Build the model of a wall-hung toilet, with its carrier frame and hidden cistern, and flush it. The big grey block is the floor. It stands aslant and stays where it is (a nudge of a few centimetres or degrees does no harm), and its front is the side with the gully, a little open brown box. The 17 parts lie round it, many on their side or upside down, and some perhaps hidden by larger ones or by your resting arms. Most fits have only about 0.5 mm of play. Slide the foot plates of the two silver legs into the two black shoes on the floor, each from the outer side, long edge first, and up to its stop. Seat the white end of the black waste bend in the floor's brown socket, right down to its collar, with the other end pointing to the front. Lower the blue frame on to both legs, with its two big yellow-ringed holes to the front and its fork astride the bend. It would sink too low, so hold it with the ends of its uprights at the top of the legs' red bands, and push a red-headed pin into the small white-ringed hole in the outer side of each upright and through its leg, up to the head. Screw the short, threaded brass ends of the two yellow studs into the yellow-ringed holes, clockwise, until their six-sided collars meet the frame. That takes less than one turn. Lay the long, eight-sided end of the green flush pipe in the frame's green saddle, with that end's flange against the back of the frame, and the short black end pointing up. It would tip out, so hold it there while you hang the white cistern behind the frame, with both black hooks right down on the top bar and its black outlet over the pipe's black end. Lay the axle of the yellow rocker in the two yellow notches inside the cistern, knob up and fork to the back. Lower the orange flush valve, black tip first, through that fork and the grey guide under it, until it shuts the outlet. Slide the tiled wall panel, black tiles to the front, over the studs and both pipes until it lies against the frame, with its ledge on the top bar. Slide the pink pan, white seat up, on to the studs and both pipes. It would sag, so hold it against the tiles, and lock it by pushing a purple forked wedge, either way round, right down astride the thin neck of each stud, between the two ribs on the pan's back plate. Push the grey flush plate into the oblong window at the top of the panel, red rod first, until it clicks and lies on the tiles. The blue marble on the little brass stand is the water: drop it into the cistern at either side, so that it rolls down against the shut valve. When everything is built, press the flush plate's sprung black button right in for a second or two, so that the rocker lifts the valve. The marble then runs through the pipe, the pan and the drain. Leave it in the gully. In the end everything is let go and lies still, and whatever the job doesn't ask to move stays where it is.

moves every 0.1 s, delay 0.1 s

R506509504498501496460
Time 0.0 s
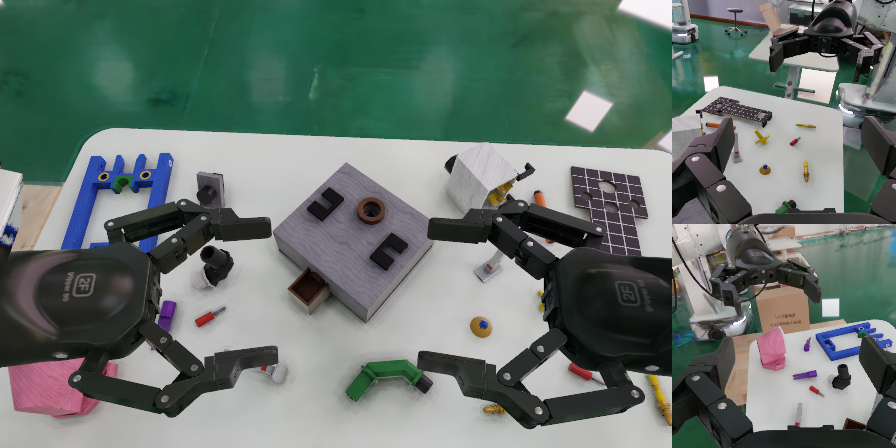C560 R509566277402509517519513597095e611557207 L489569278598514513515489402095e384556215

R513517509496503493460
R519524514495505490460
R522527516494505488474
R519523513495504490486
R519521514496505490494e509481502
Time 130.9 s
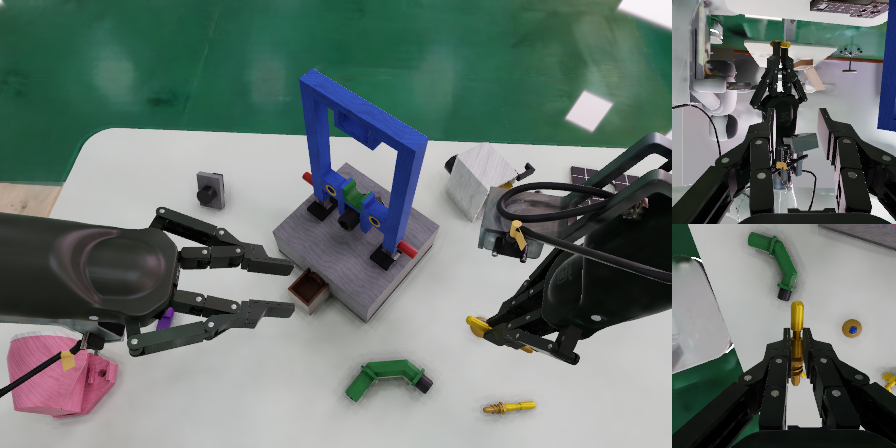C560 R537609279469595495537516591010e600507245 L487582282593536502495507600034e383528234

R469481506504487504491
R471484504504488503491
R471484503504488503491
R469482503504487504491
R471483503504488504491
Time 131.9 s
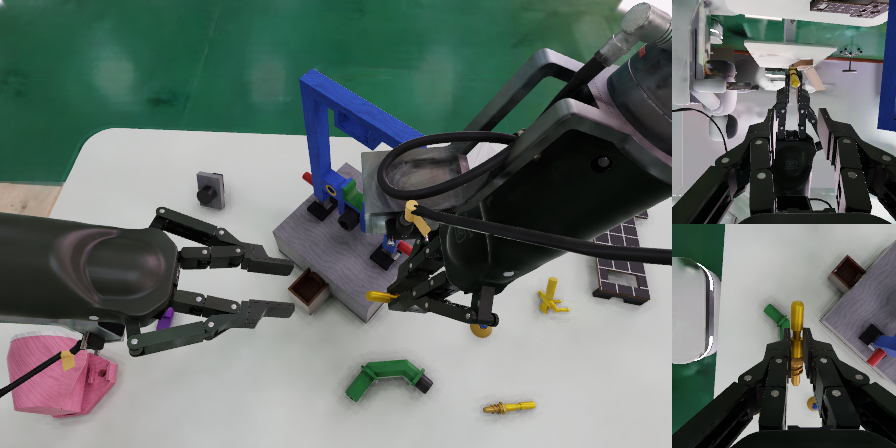C560 R511594283460591495499505600010e588499252 L487582282593536502495507600034e383528234

R490494500
R490495499
R491495499500499501491
R491496500
R492496500e494490500
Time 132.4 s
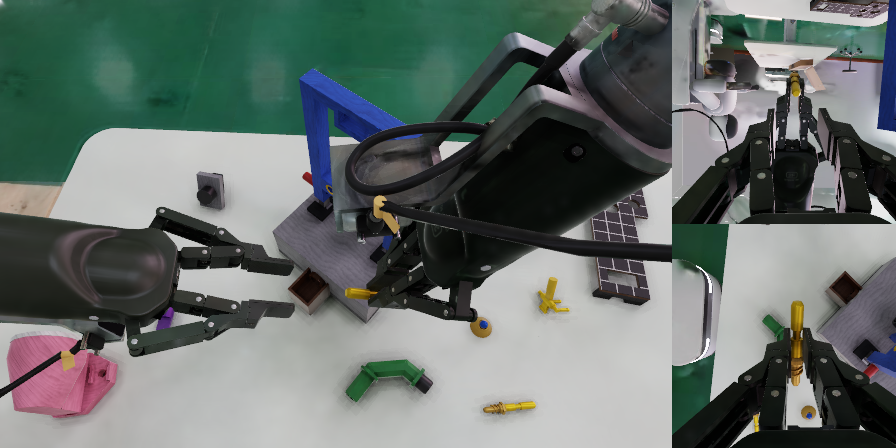C560 R506591283459591495496504600010e585498253 L487582282593536502495507600034e383528234

R492496499500499500491e494489500
R492495501
R495497500
hold
hold
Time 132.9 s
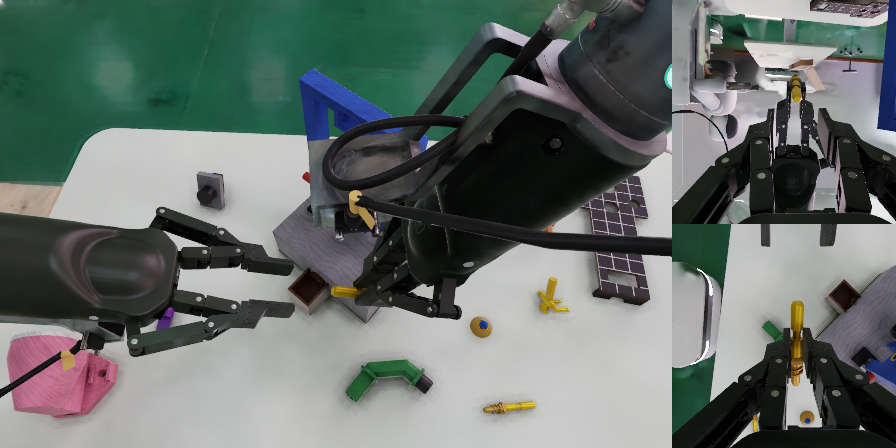C560 R503590283459591494495504600010e583495254 L487582282593536502495507600034e383528234

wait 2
L508504500501500499500
L516507501502500499500
L514506499
L512504500
L512504500
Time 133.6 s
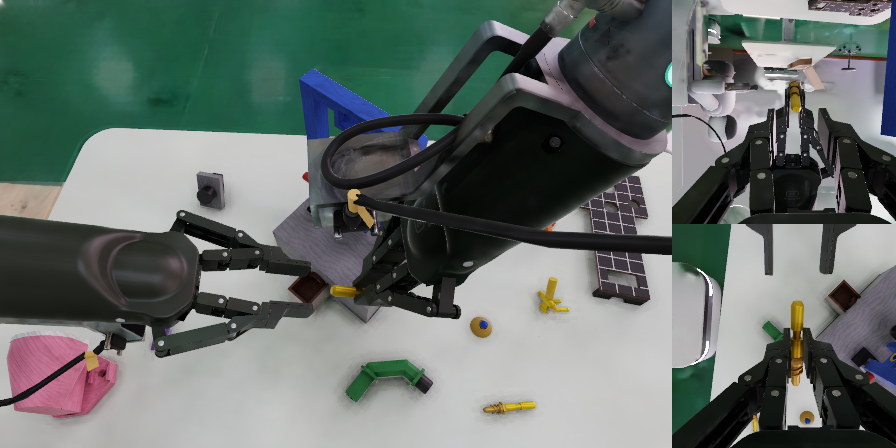C560 R503590283459591494495504600010e583495254 L491585283593535503495506600034e383529234

L513503499501500500500
L509502499e501495503
L506503499e502495505
L507500502
L509500501
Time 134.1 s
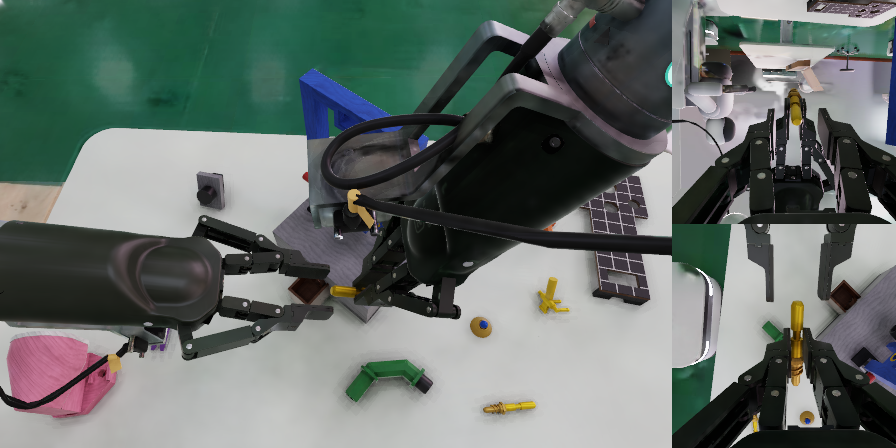C560 R503590283459591494495504600010e583495254 L495587283593536504494505600034e384528235

L509502499
L507502498
L504501498500501499466
L502501498500501499466
L502501498500501500478
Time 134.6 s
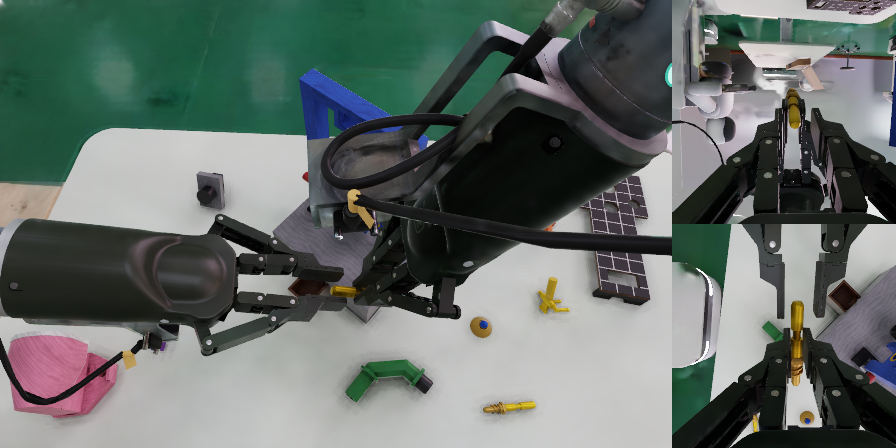C560 R503590283459591494495504600010e583495254 L498587283594535503495505600016e384529237

L502500499500500500492
L502500500500500500492
L501499500500500500492
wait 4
R499500500501499501526
R499500500501499501526
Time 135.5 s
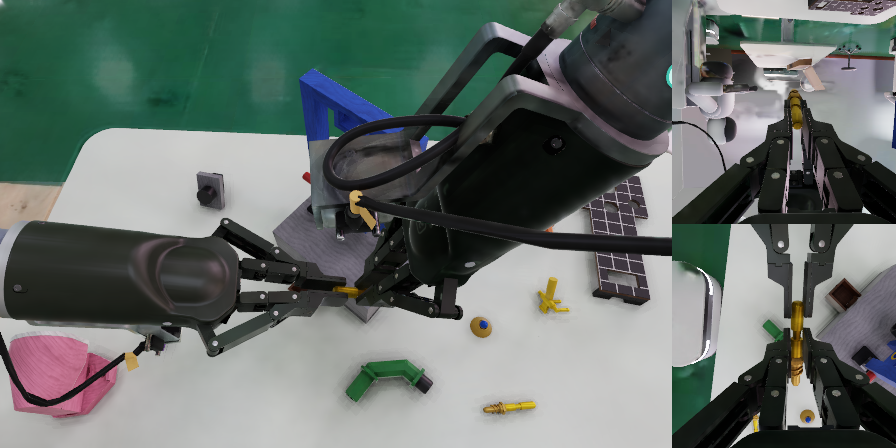C560 R503590283459591494495504600011e583495254 L498587283594535503495505600009e385529237

R500500501500500500521
R503501501500501499505
R502501500
hold
R501500502
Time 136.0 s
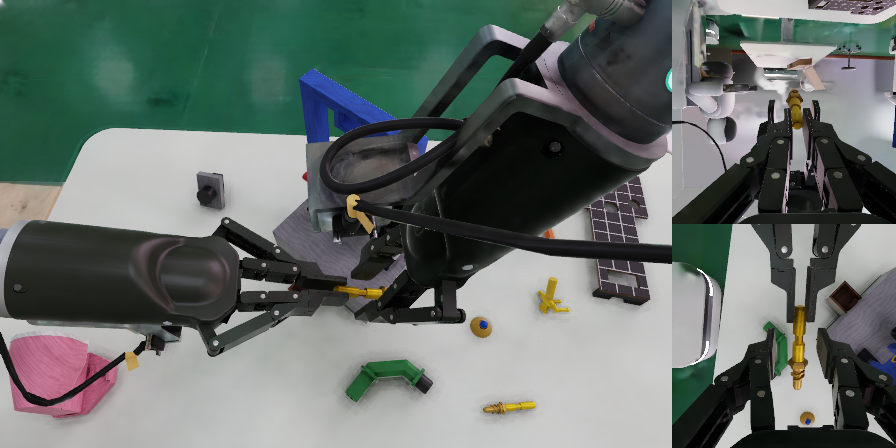C560 R503590283458591494495504600034e583495253 L498587283594535503495505600009e385529237

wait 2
R505490501
R510479501
R512471501
R513469502
R517481505498507500500
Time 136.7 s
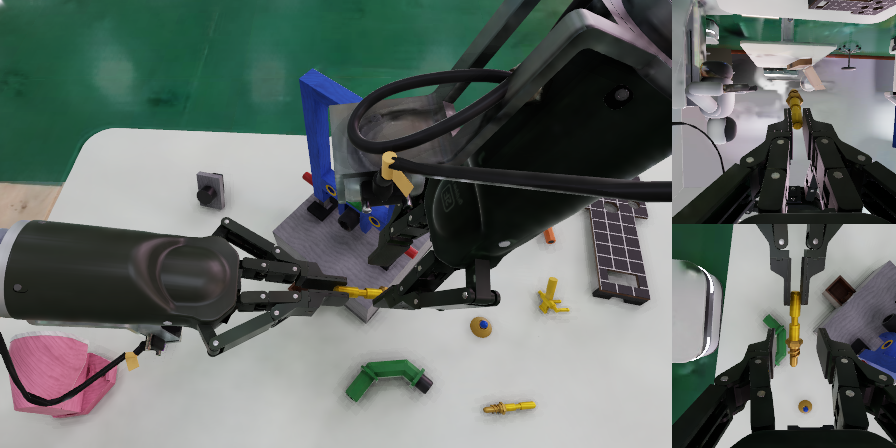C560 R507582284459591495495504600034e584491252 L498587283594535503495505600009e384529237

R521493507497513500500
R525505508496517499500e515492487 L497504504498496499492
R524510509496518499500e516493486 L495508508495492497492e496502494
R521509510496518500500 L491515512492488496492e494507489
R521510510496518501500 L489518515490485495492
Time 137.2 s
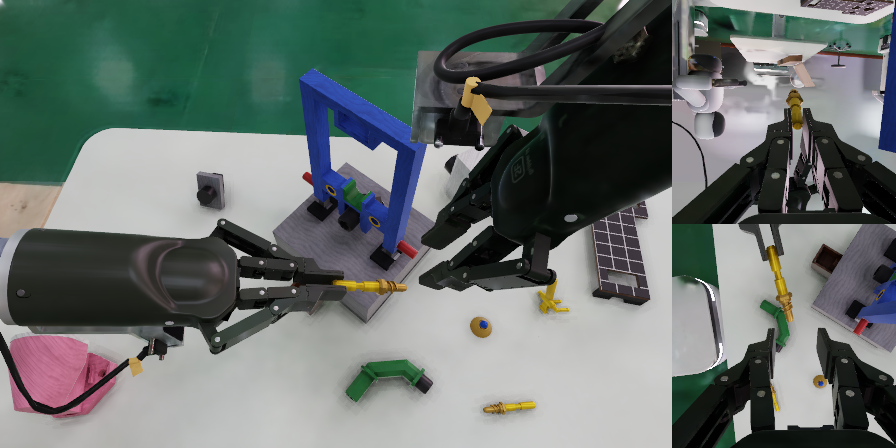C560 R518582288460591499520510597034e589488247 L498589286594533509488509599009e384530235

R522512509496519501500 L488520515489484494492
R523513509496519501500 L487522514488484493492
R523513509496518501500 L488521514489485492492
R523514509496519501500 L488522513489485492492
R523514509496519501500 L489523513489485492492
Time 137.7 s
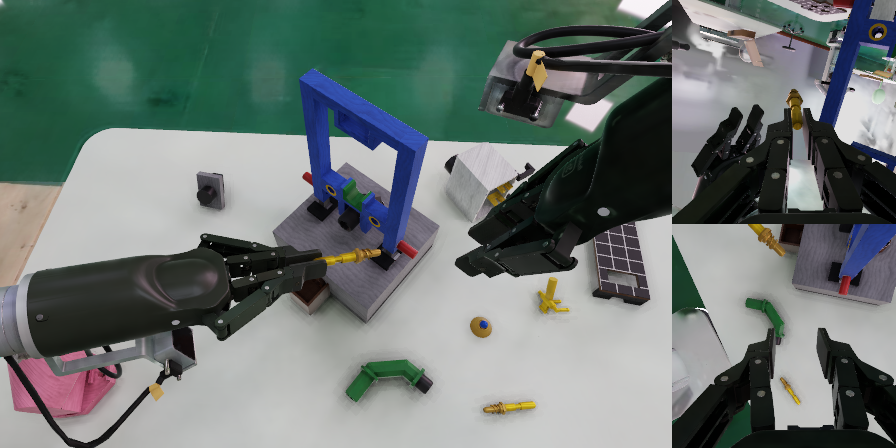C560 R530588293459591506551517584034e597491242 L492596295593524529464529589009e381538228

R523513509497518501500 L490523512489486491492
R522513509497518502500 L490523511489487489492
R522513509496518502500 L491522511489487489492
R523513509496519502500 L493521511489487488492
R523513509496519503500 L492521512490487488492
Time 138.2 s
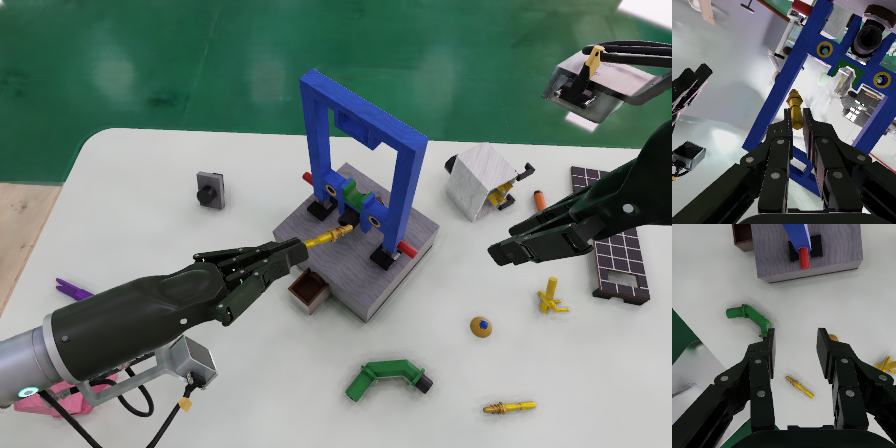C560 R541595297461591514576523561034e603494237 L486605304586515549451551571009e384551222

R523513508496518503500 L493521511491488487492
R523514509496519503500 L494520511491488487492
R523514509497519503500 L495520511491489486492
R523514509497518503500 L494519511492489485492
R521512507496516504500 L496517511493490486492
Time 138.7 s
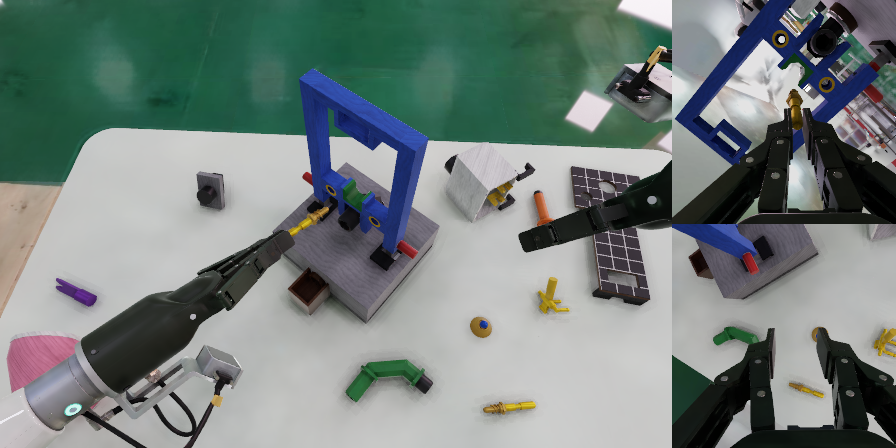C560 R553601302462590521590531531034e608498233 L480615312575505565451571550009e393565218

R518510507497514503500 L500514508495493488492
R514509505498512503500 L501511507496494491492
R507505502499506502500 L504505503498497495492
R506505501498505501500 L505503502
R506505502498506501500 L504503504500499499492
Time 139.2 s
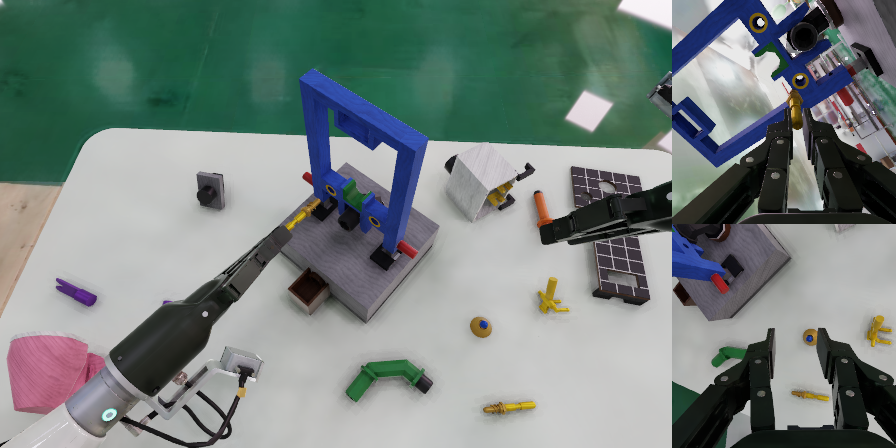C560 R561605305463589525593536512034e610500230 L478620317568500573458581540009e403576217

R506505502499506502500 L506502505
R506504502499505502500 L507501504
R506504501499505501500 L505501505500500499492
R505504501499505501500 L505502505
R505504501499505501500 L506501504
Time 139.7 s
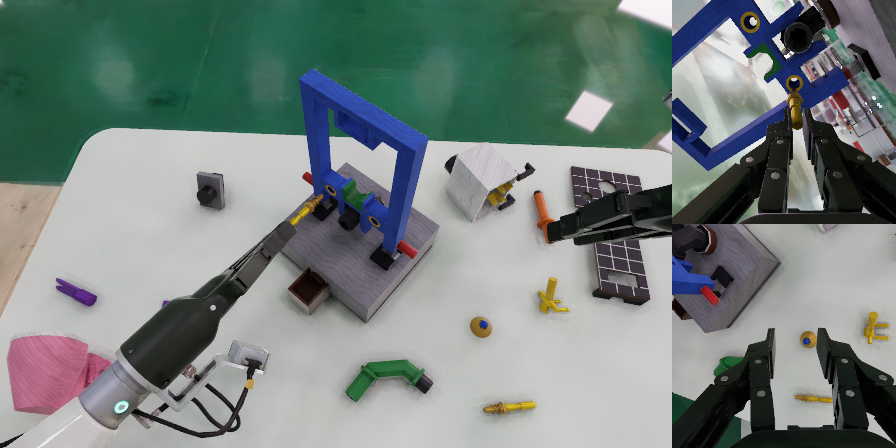C560 R564607306463589527593538502034e611501230 L479622319567499574458582539009e407578218

R503502501499503501500 L506500501
L503500499
L502501498
R498500499 L502501498
L502501498
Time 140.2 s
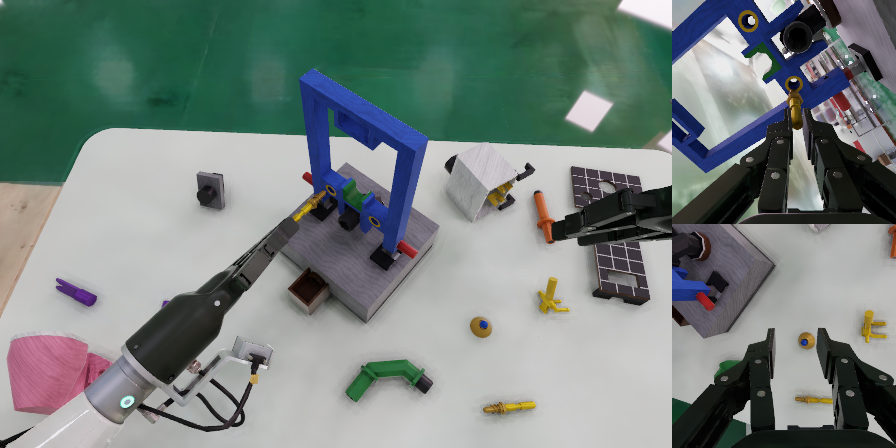C560 R565608307464589528592538499034e611502229 L480622320567499574459582539009e409579219

L502501498
hold
hold
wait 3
L502500502499498500492
L504501504
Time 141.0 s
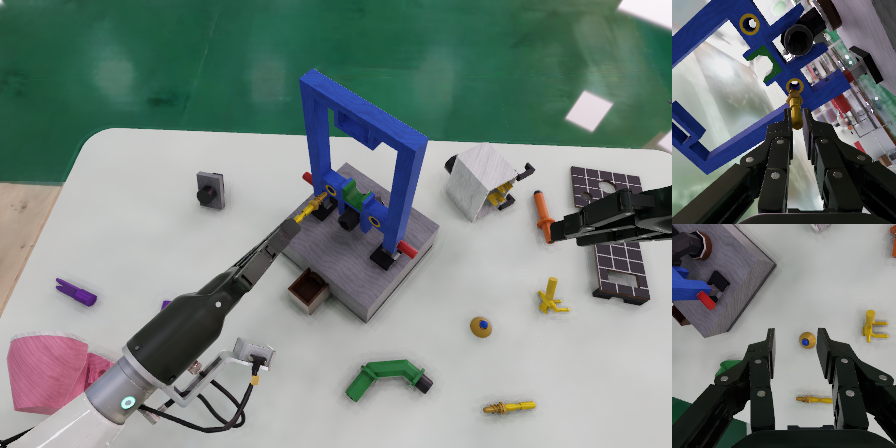C560 R565608306463589528592539499034e611502229 L481622320567499574459582539009e409579219

L502502505e502502499
L501501506500498500492
L504500502
L505501502
L504500505
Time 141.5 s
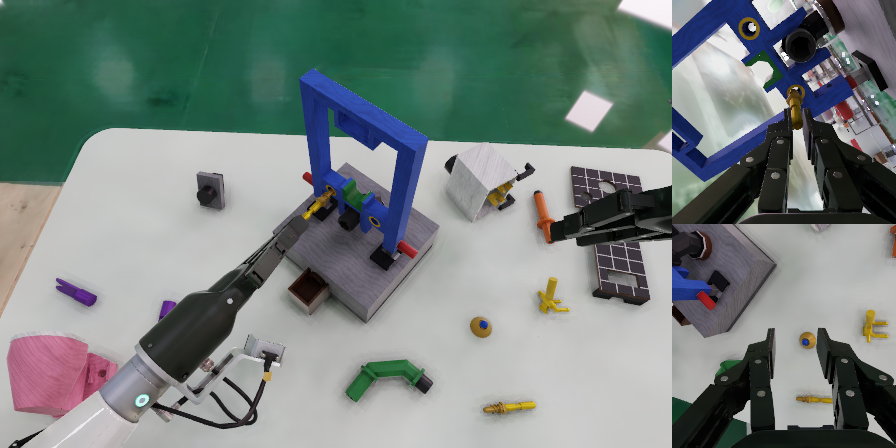C560 R565608306463589528592539499034e611502229 L484622321566499575458583538009e409579218

L503499505
L501498503
L500498502
L500499501
L499499501
L499499501
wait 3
L499499501
L499500501
L499500501
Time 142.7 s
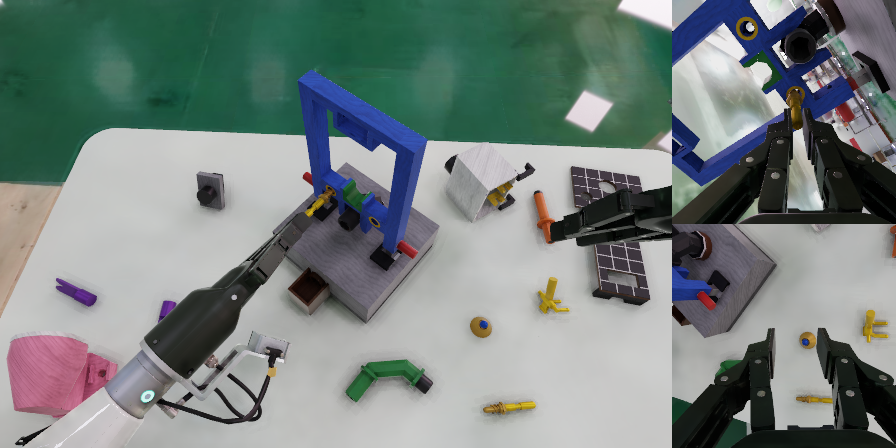C560 R565608306463589528592539499034e611502229 L484622323566499576458583537009e410579219

L499500501
L500500501
L500501502
hold
L501500501
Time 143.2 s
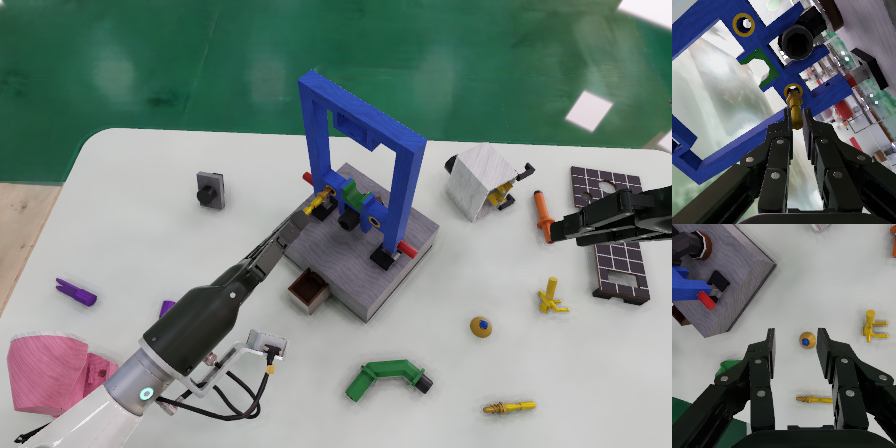C560 R565608306463589528592539499034e611502229 L484622323565499576458583537009e410580219

L501500501
L501501501
L502501501
L502500501
hold
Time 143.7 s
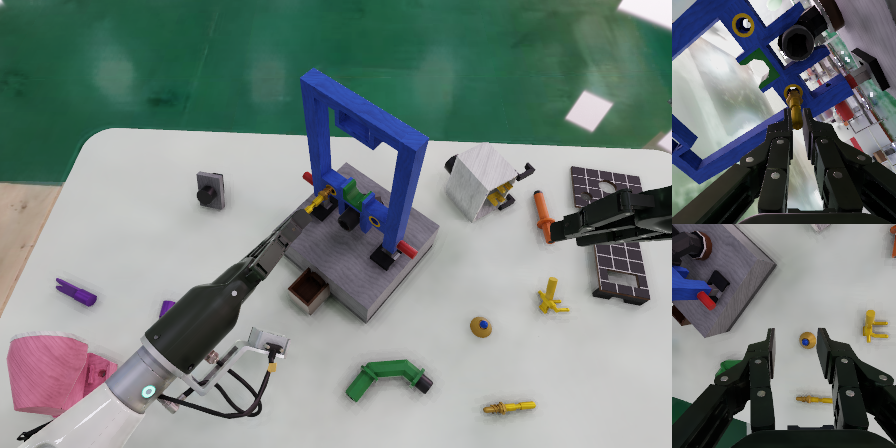C560 R565608306463589528592539499034e611502229 L484622324565499576458583538009e411580219

L501501501
L500500500
hold
hold
hold
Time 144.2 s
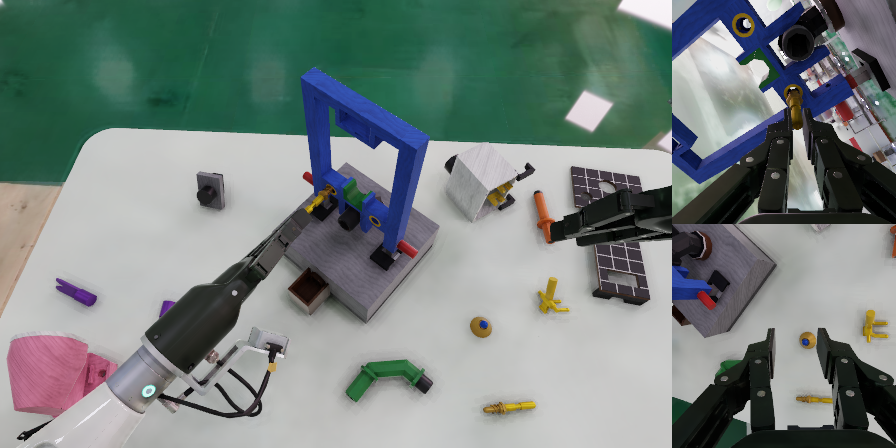C560 R565608306463589528592539499034e611502229 L484622324565499576458583537009e411580219

hold
L499500499
L498500498
L498500498
L499501498
L499500499
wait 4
L500501499
L501501499
L502501499
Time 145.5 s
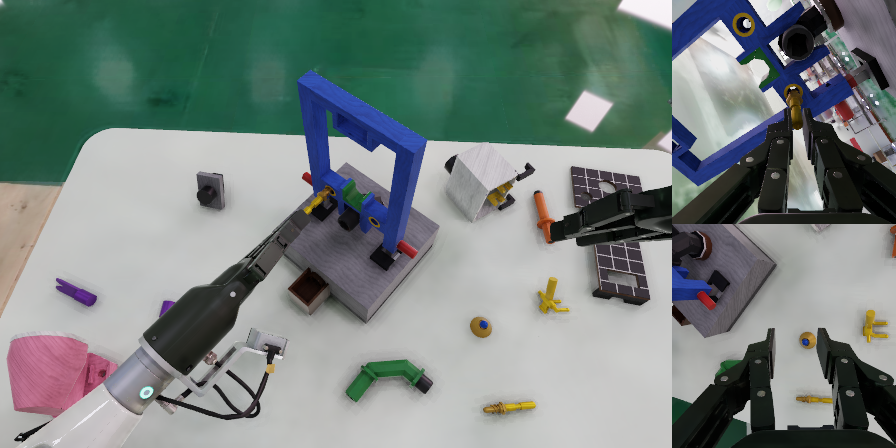C560 R565608306463589528592539499034e611502229 L484622324566499575458583538009e410580219

L502501499
L502501500
L502501501500499499492
L502501501
L502500501
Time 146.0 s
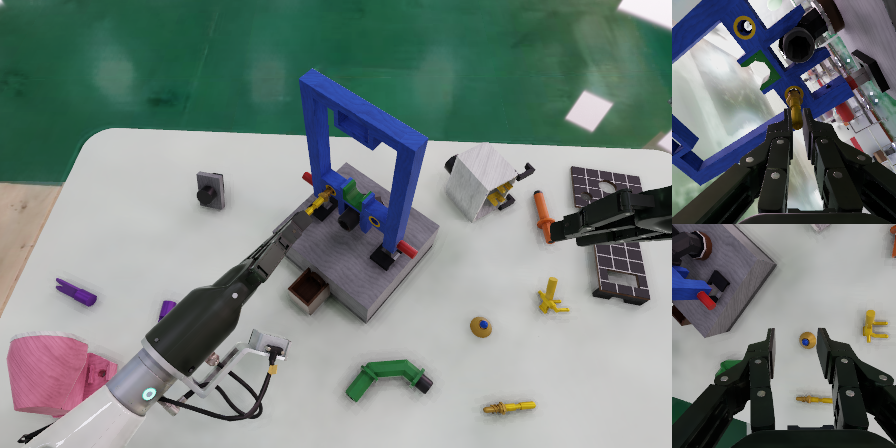C560 R565608306463589528592539499034e611502229 L485622323565499576458583538009e411580219

L501500502
L500500502
L501500503
L501500503
L501500503
L501500503
L502500503
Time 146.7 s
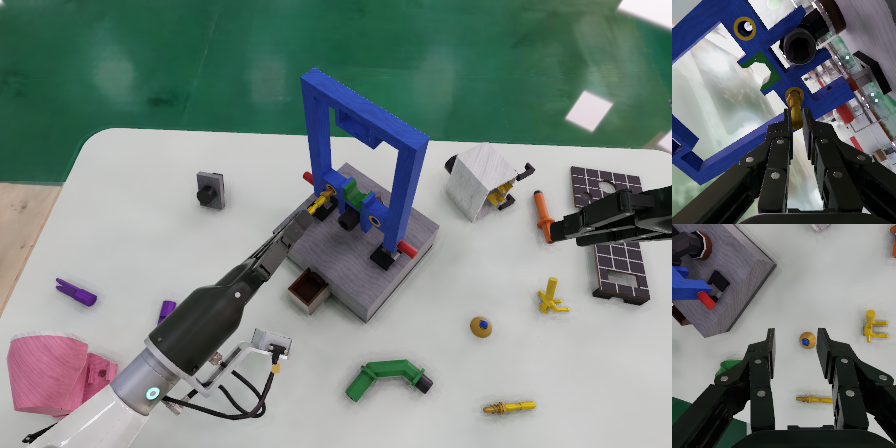C560 R565608306463589528592539499034e611502229 L485622324565499576458583538009e412580219

L502500503
L502500502
L502500502
L502500502
L502500503
L502500503
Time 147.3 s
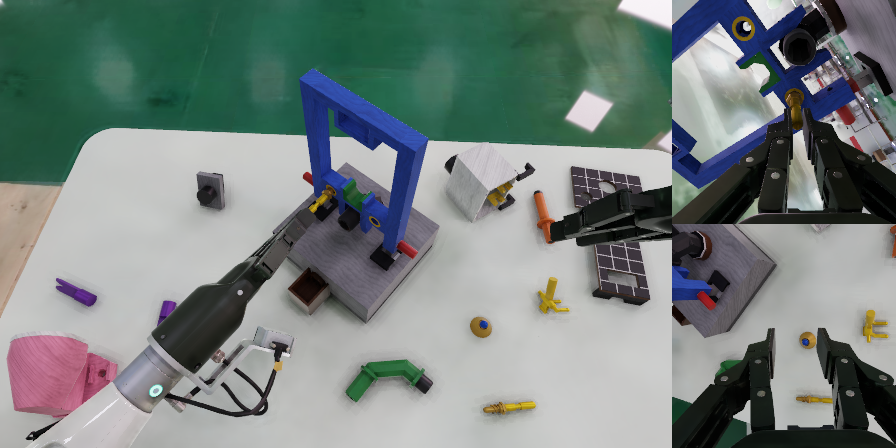C560 R565608306463589528592539499034e611502229 L486622325565499576458583537009e412580220

L502500502
L502500502
L502500502
L500500500
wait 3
L500500500515500518492
L500500500531499537492
L500500500536499542492
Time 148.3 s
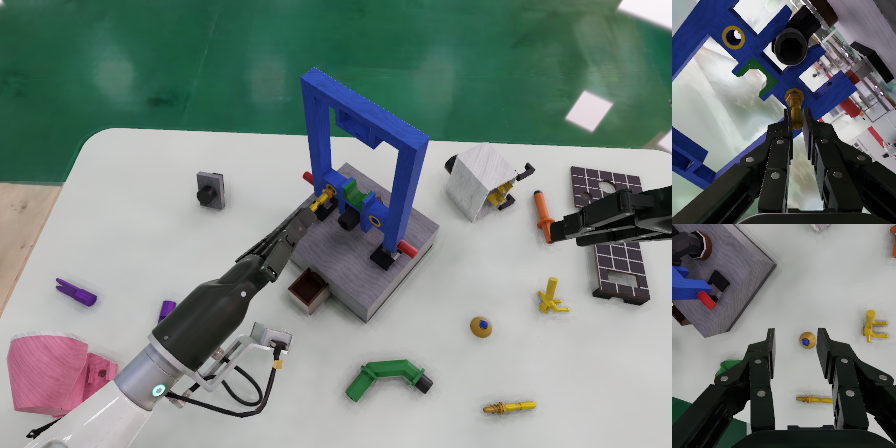C560 R565608306463589528592539499034e611502229 L486622325565499576443566550009e413581220

L501501500535499541492
L501500500535499541492
L501500500535499541492
L501500500535500542492
L501500500535500542492
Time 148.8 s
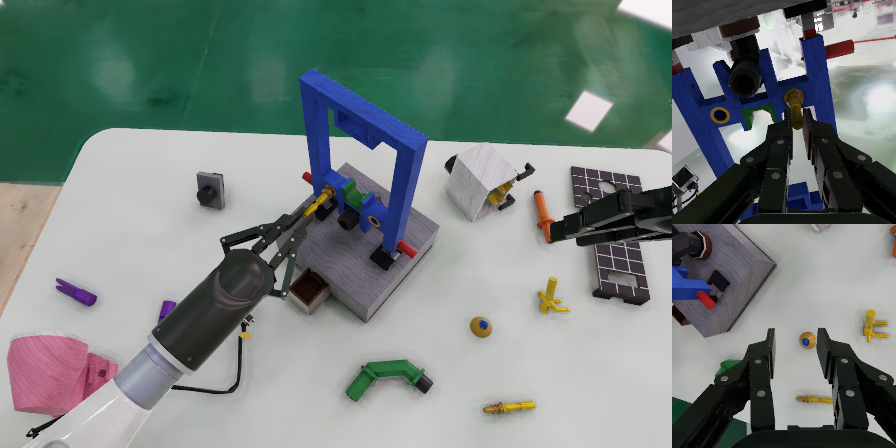C560 R565608306463589528592539499034e611502229 L486622324565499576428468561009e415582219

L500500500535499542492
L500501500535499542492
L500501500525500529492
L501501501515500518492
L502500501523499527492e500502494
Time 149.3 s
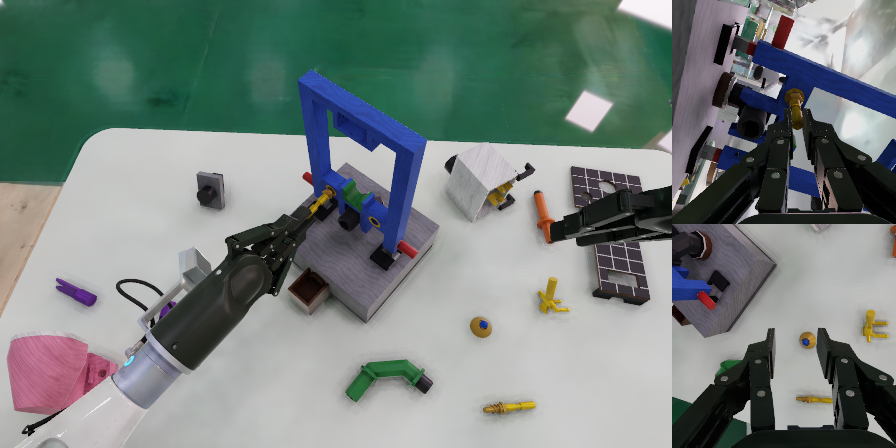C560 R565608306463589528592539499034e611502229 L487622324565499576472406522009e414582218

L501500500532499538492
L501501499535499542492
L500501499535499542492
L500501500525500530492
L501501501515500518492
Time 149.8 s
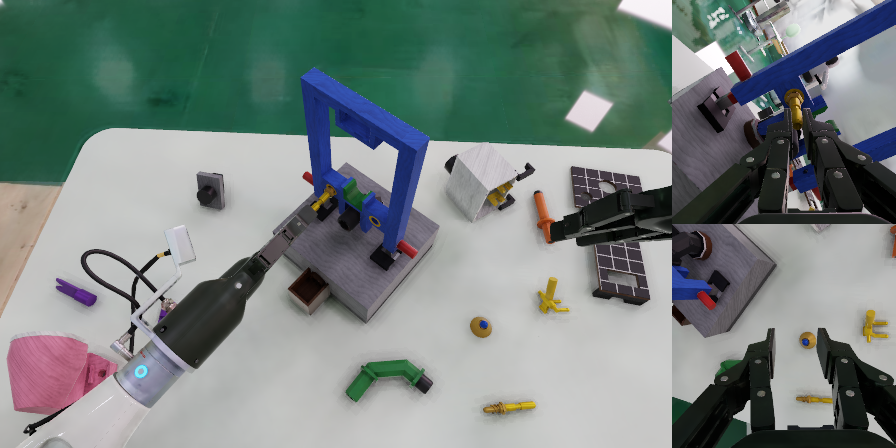C560 R565608306463589528592539499034e611502229 L487623325564499577538414466009e414583216

L501501501522500527492
L501500501532499538492
L501502499535499542492
L501502499535499542492
L501502500525499530492
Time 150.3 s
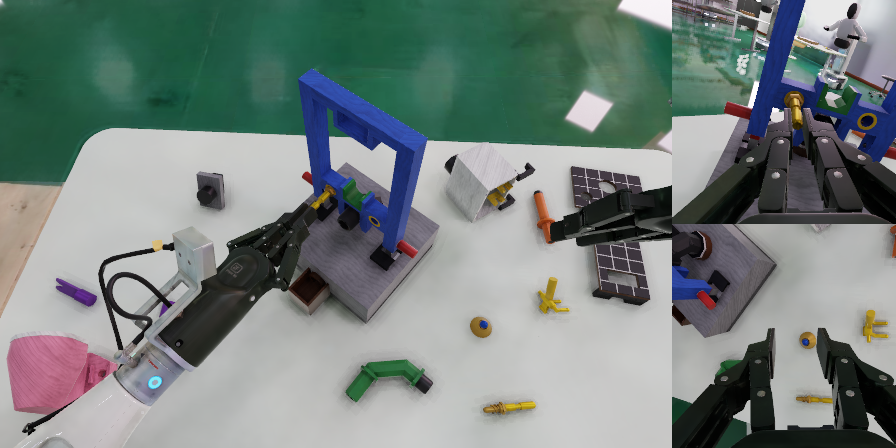C560 R565608306463589528592539499034e611502229 L487623325564498577575480437009e414583214

L501502500514500518492
L501502500516500519492
L501502500521500525492e505504496
L501502500522499526492
L501502499522499526492
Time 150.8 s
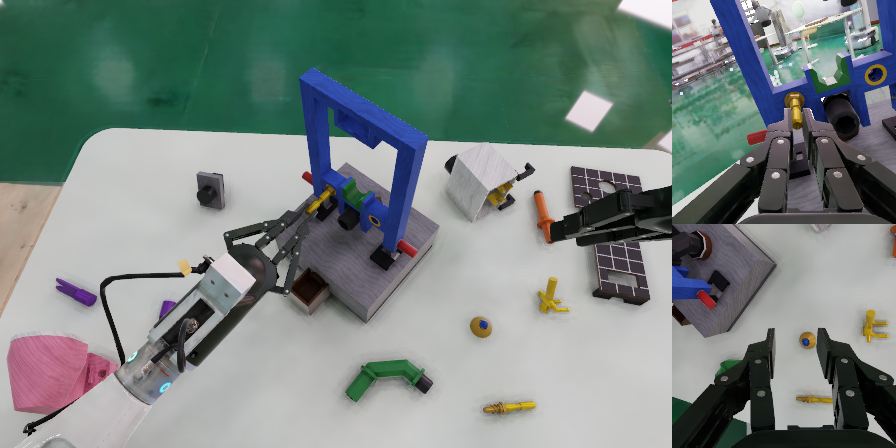C560 R565608306463589528592539499034e611502229 L487623326565498576571538441009e415584213

L501502500521499526492
L500502500521499526492
L500502500522499526492
L500502500522499526492
L500502500522499526492
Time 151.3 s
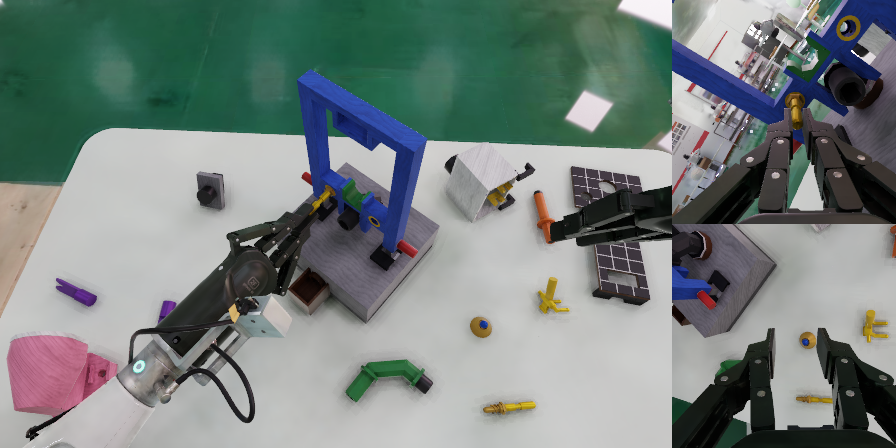C560 R565608306463589528592539499034e611502229 L487623326565498576539587469009e417586211

L500502500521499526492
L500500500500500500492
L500500500500500500492
L501499500506500507492
L500500500503500503492
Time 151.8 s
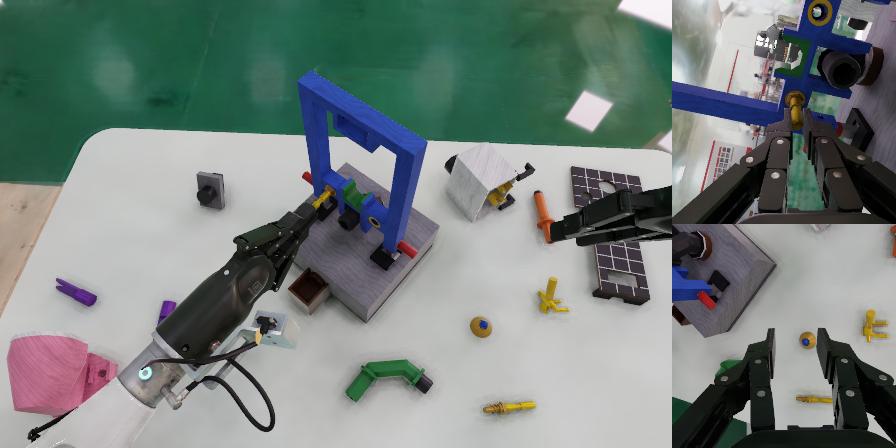C560 R565608306463589528592539499034e611502229 L487622326565498576518598487009e418586211

hold
hold
hold
hold
R499504496501496497500 L500500500500500500527
R497508492501492495500 L500500500500500500527
